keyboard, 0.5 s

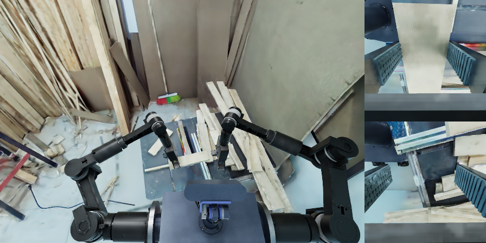R 179 1005 496, 0 100 -1, 0 1 100, 80. L -58 1020 513, 17 98 4, -24 0 97, 60. Camera 1237, -2 78 62, 100 3 0

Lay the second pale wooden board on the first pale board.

R> d68 f7 w14 e27 x13 L> a101 f1 w83 q29 x11
